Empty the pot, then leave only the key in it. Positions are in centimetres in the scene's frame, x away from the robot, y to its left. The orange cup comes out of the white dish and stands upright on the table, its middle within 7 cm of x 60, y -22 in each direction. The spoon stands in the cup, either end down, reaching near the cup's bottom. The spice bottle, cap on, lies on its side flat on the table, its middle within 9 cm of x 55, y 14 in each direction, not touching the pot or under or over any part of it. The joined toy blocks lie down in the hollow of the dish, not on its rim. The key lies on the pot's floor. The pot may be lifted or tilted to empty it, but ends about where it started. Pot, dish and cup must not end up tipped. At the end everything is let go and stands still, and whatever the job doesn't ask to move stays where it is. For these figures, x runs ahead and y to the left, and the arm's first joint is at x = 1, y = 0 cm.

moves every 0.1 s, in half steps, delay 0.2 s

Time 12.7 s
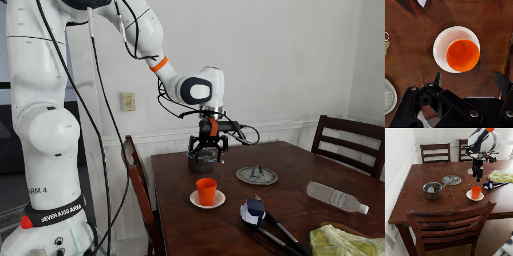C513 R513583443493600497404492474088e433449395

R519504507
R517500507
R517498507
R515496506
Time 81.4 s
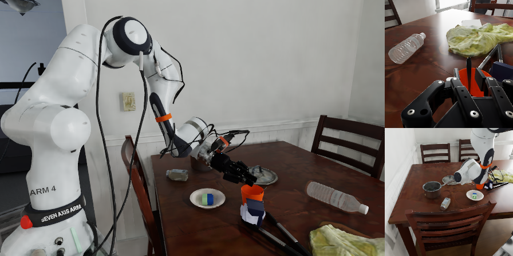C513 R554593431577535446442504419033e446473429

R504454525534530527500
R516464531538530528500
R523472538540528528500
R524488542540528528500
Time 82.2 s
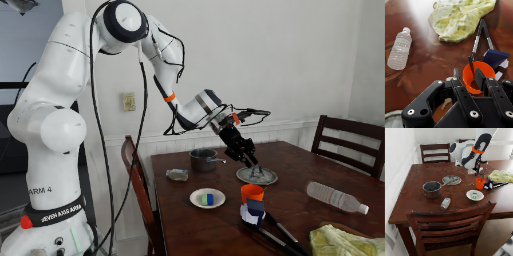C513 R556581439549566443418513445033e447465419

R530566543541528524500
R530574541541528524500
R530576541541528524500
R532574541541526522500
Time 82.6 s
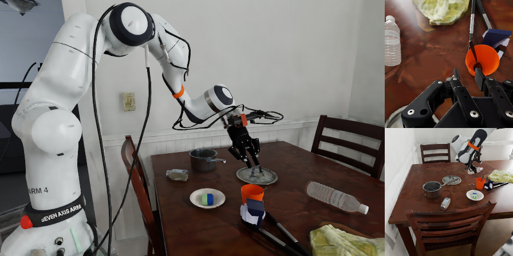C513 R557585443532581451409512461033e453467417

R532572541541526522500
R532568541540524520500
R531562537536522517500
R529554535531518512500
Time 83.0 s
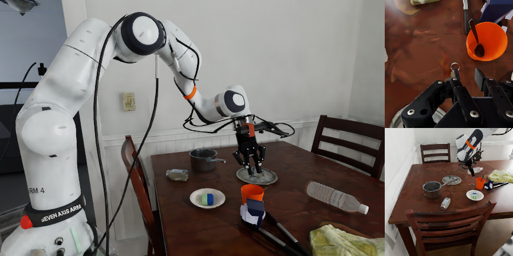C513 R559596446513593464402506480033e461474416

R526546530527512510500
R522540527523508507500
R521534525519506507500
R519530523517506507500
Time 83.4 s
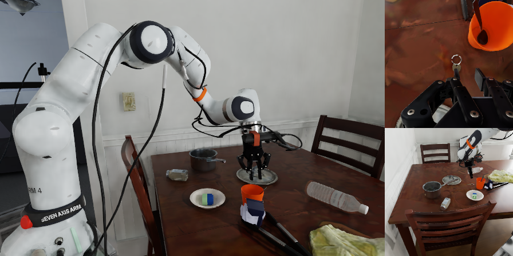C513 R561602448505596474400502490033e467478414

R517524521514502504500
R518524519514502504500
R516524516512502504500
R516522516512500502500
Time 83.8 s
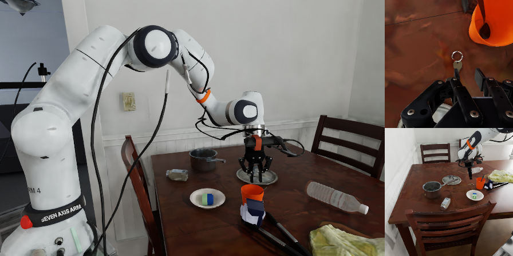C513 R562605449502597478400500494033e469481413

R514518514510498501500
R514514514510498501500
R514510514510498501500
R514510514510498501500
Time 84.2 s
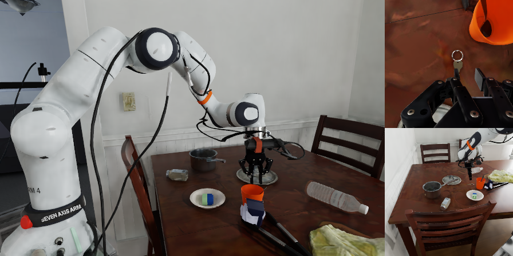C513 R562606450501598479400500495033e470482413

R514510512508498501500
R514510512508498499500
R514510512508498499500
R512508512508498499500
R512508512508498501500
R512508512508498501500
R512508512508498501500
R512510512508498501500
R512510512508498501500
R513508510506498499500
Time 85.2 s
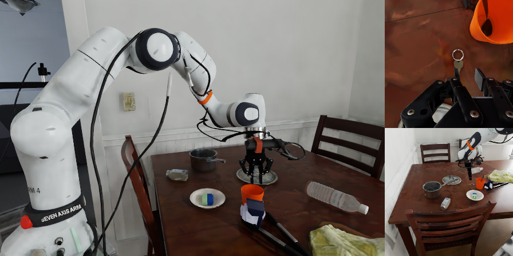C513 R562607450500598480400499495033e470482413

R511508508506498499500
R509506509506498499500
R509506507
R509506507
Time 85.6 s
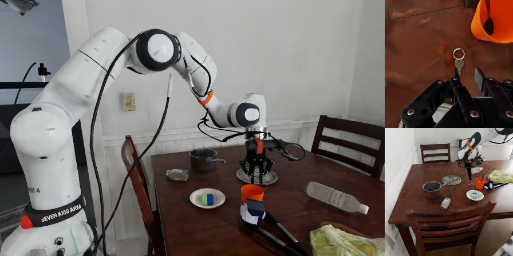C513 R563607450501598480400500495033e470482413

R507506507
R507506507
R507506507
R507506507
R507506507
R507506505
R506504503
R504502503
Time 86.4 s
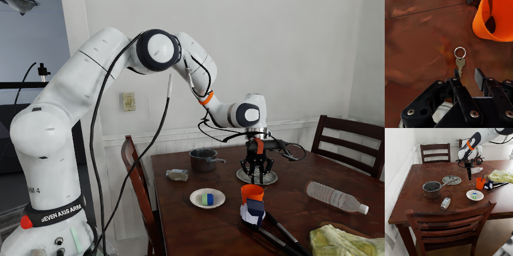C513 R563607451501598482400500494033e471482413

hold
R501500504
hold
hold
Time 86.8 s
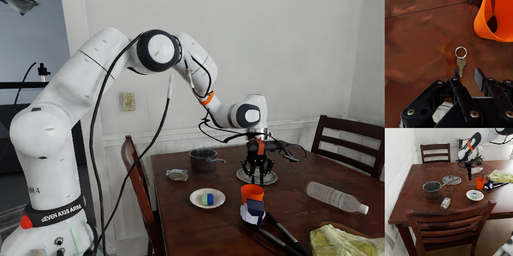C513 R564608451501598483400500494033e471483413

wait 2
R503508496
R503516492
R506532489500498500500
R506544487
R506536489
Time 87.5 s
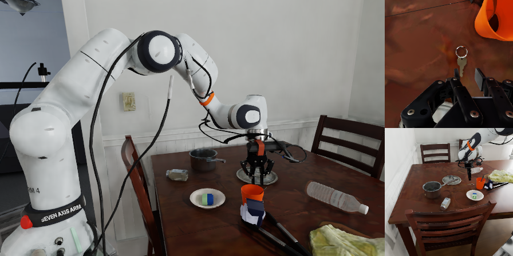C513 R564609451501599483400500494033e471484413

R503536490
R503530492
R503526494
R503520494498498500500
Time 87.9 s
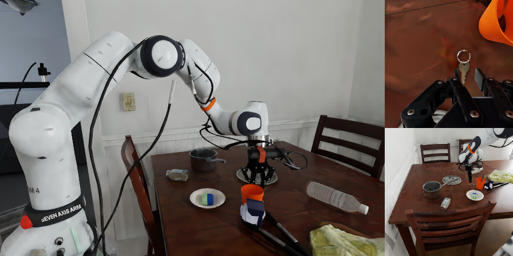C513 R564615449501599483400500493033e473487413

R503516494
R503514494
R503514494
R503514492
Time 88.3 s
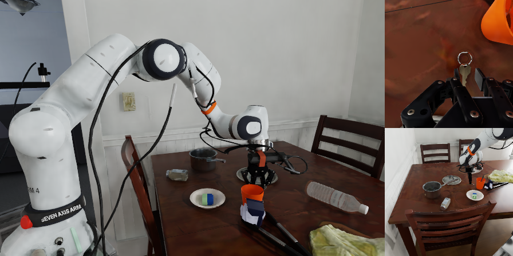C513 R564619449500599483400499493033e474488413

R503514492
R503512492
R503508494
R503504494
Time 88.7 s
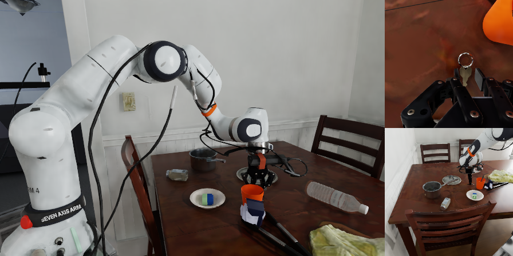C513 R564621449500599483400499493033e475489413

R503500494
R503498494
R503498494
R503498496
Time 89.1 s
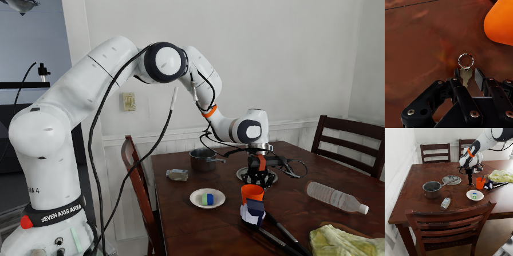C513 R564622448500599483400499493033e475490413

R503498496
R501498496
R501498496
R501500496
R501498496
R501498496
R501498496
R501498496
R501498496
R501500496
R501498496
R501498496
R501500496
R501498496
R501498496
R501498496
R501500496
R501500496
R501498496
R501498496
R501502496
R501506496
R501506496
R501506496
R501504496
R501504496
R501504496
R501504496
R501504496
R501504496
R501504496
R501504496
R500504498
R498502498500500500467
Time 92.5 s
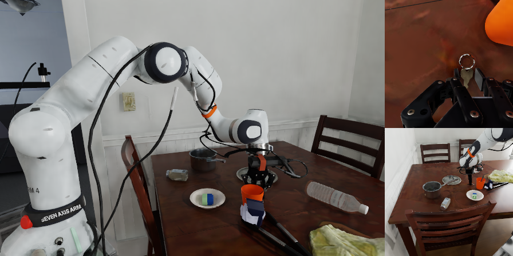C513 R564622448501599483400500492033e475490413

R498500498500500500467
R496502497500500500470
R494502499500500502479
R494502499500500502479
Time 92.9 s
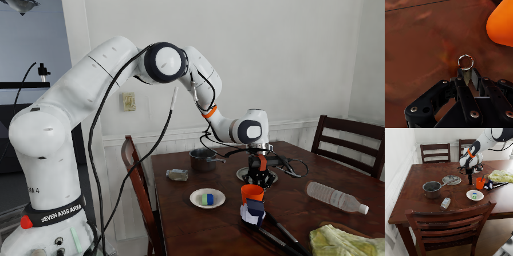C513 R565622448502598483400500492021e475490413

R494502499500500502479
R494502499
R494502499
R494502499
R494502499
R494502499
R494494499
R496488501
R492470513500502502490
R490454525500504502490
R484432554500510502490
R480410580500516500490
R478404596500522500490
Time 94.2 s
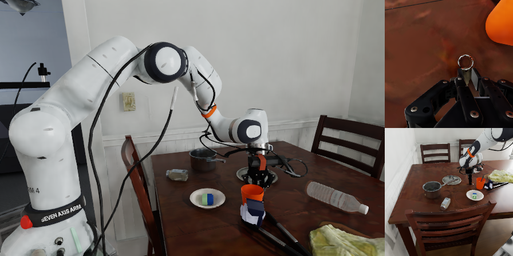C513 R564621449501598482400500492021e474490414

R476410600502524500490
R476420598502524502490
R482442570504520503490
R484448570504520503490
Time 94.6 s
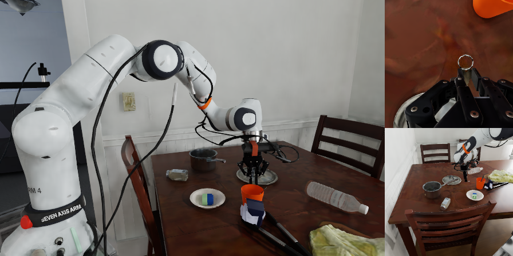C513 R561610463501598481400501499021e471488418

R485448575504522503490
R481444586503524505490
R487454577506520503490
R482458582506522503490
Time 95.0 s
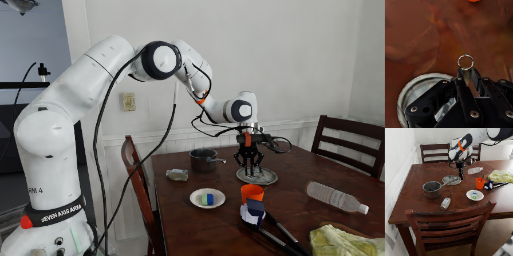C513 R559605472500598480400501507021e469488421

R478462586506522503490
R472460595503524505490
R479466576503520505490
R474470579504520503490
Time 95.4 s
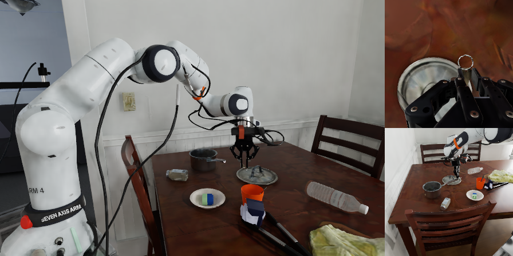C513 R556601481499598481401502513021e468490424

R470474583506522503490
R461474591506524503490
R469476574506520503490
R463480577503520505490
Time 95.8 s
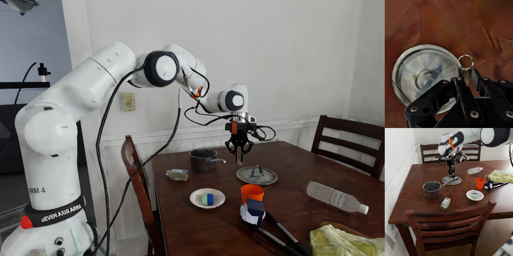C513 R551598492498598481402502522021e466494429

R458482579503522505490
R451482588505524505490
R461484573506520503490
R453482572506520503490
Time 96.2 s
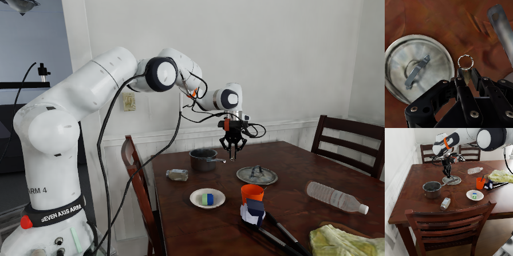C513 R546598500496598481404502528021e465498432

R445482573504522503490
R434480577503524505490
R449478561503518505490
R441478558505518505490
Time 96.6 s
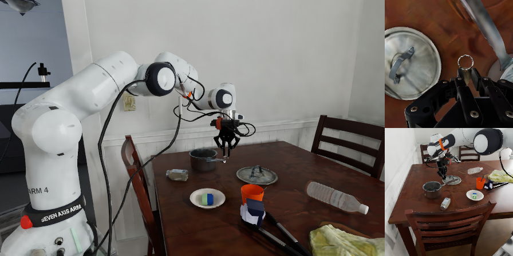C513 R538598511495598482407502537021e462501436

R435478555505522505490
R421478557505524505490
R437476545503520505490
R427480542503520505490
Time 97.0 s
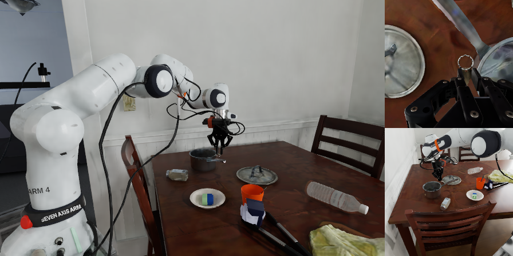C513 R531598517494598483409502542021e460502439

R420484537503520505490
R420486533503520505490
R421502531503520505490
R425518530505518505490
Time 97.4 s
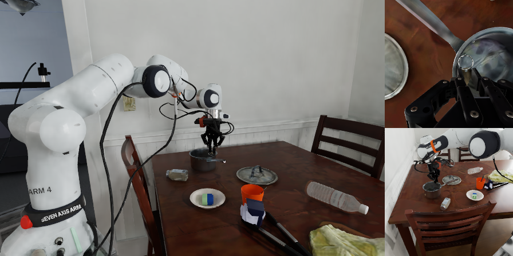C513 R522599524493598483413503549021e456502441

R443540520505516505490
R460550512506512503490
R477538507506510503490
R485536508506508503490
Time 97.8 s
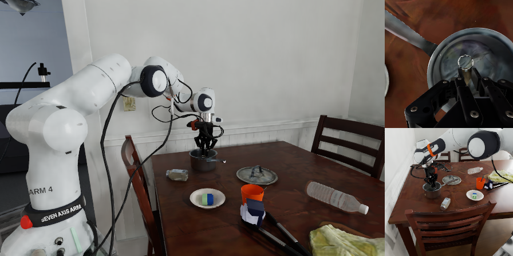C513 R513605527492598483415502553021e453502443

R489528508506508503490
R490524511506508503490
R492516513506508503490
R492512513508508503490
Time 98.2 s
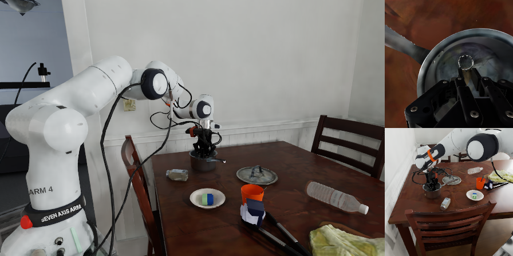C513 R511614526492598482416503554021e453505444

R494506515508506503490
R494504515508506503490
R492502515506506503490
R492500515506506503490
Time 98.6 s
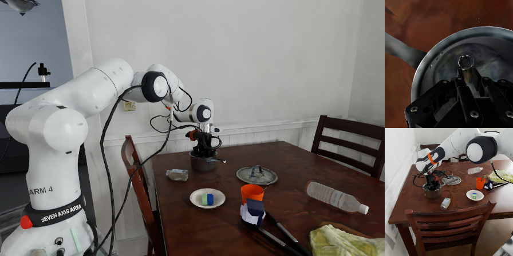C513 R511618526492598482416503554021e454507444

R494498515508506503490
R493498517508506503490
R493494517508506503490
R493494517508506503490
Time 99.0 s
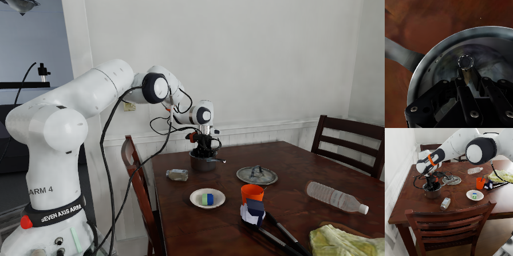C513 R511620525492598482416503554021e454508444

R494492515508506503490
R494492515506506503490
R492492515506506503490
R492492515506506503490
R492492515506506503490
R492492515506506503490
R492492515506506503490
R492492513506506503490
R495492509504504503490
R497494506
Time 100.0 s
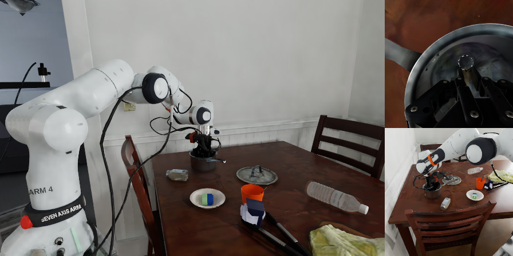C513 R510620527491598484417501556021e454508444

R499494504
R500494502
R502494502
R502494502
R502494502
R502494502
R502494502
R502494502
R502494502
R502494502
R502494502
R500496500
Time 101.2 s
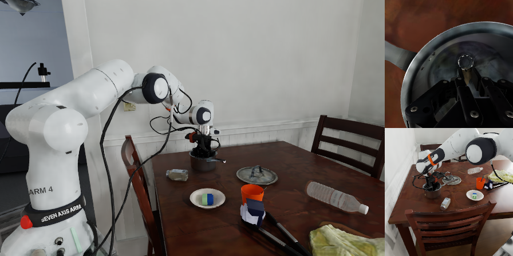C513 R510620527490598485417500556021e454508444

hold
hold
hold
R498498498500500500515
R498498498500500500515
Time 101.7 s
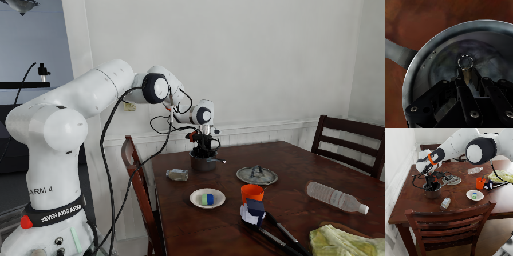C513 R510620528490598485417500556021e454508444

R498498498500500500515
R498498498500500500508
hold
hold
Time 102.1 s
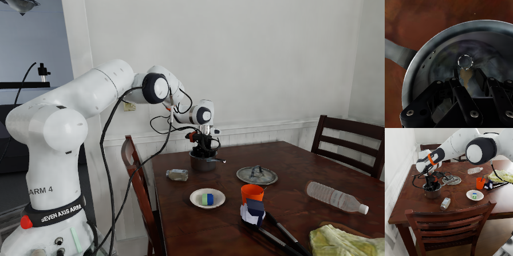C513 R510620528490598486417500556036e454508444

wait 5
R497494495
R497486495
R497466495
R497448495
R495420491
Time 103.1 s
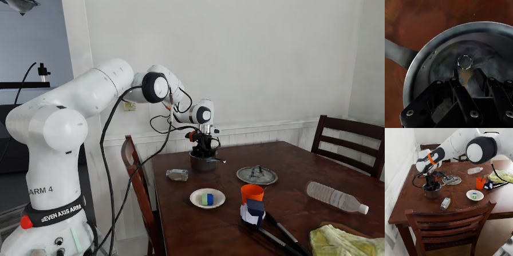C513 R510618528490598486417500556036e454506444

R492400489
R490380484
R489368480
R489376480495500503500
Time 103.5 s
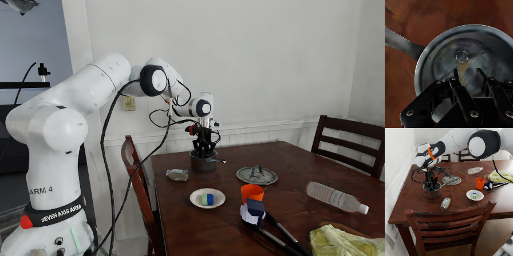C513 R511608529491599488417500557036e453500443

R489390480495500503500
R488420482495500503500
R490446484493500503500
R492474487493500503500
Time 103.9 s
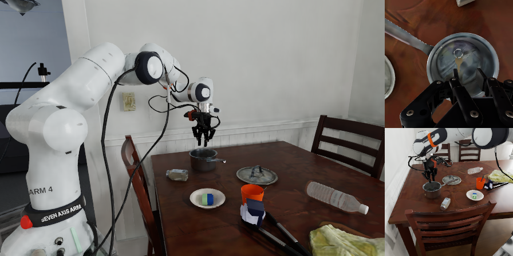C513 R510587528491599488418500557036e451490439

R494492487495500503500
R495500489
R495502491
R497500493
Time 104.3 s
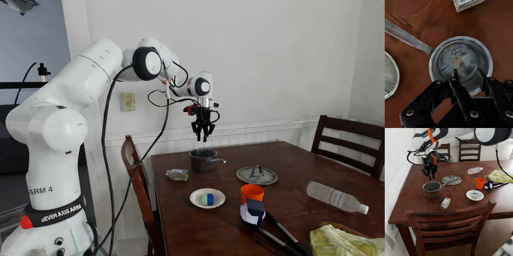C513 R509584527491599487418500557036e450488438

R497498493
R497498493
R497498493
R497498493
R497498493
R497498495
R497498495
R499496496
R498496498
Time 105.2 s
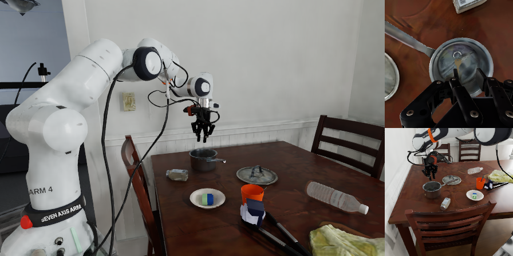C513 R509584527490599487418500557036e450488438

R498496498
R498496498
hold
hold
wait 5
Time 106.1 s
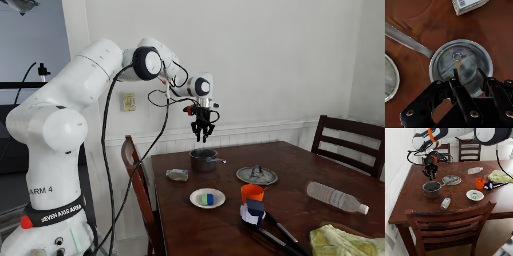C513 R509584526490598486418500557036e450488438

hold
R504500503
R504500503
R504500503
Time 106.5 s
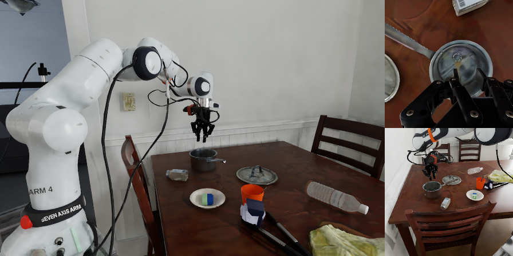C513 R509584526490598486418500557036e450488438

R502502502
R501502504
R501502504
R502502502
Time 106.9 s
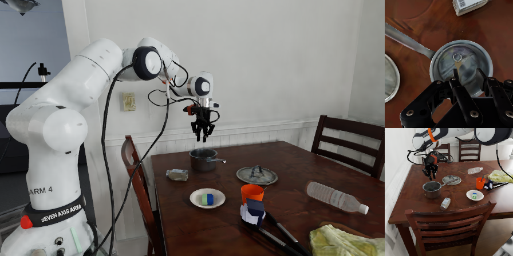C513 R509584526490598486418499557036e450488438

R502502502
R502502502
R502502502
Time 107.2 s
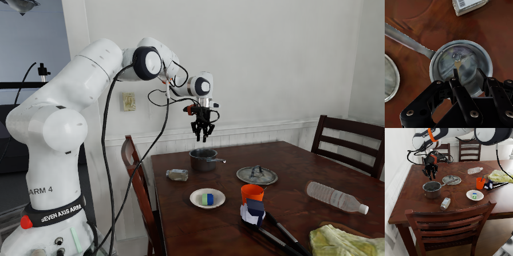C513 R509584526490598486418499557036e450488438

done
